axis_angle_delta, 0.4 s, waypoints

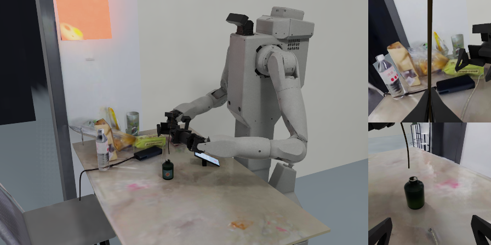R 501 -102 162, 49 85 -17, 87 -50 0, 87. L 535 95 262, 33 -94 0, -92 -32 -24, 3. Camera 1059 1694 926, -33 -88 -34, -94 35 0

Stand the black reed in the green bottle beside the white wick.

right position: 0.0 0.0 0.0; gripper: 8.8
left position: 0.4 0.3 -0.6; rotation: 0.72 -0.57 0.40 0.7; gripper: 0.0
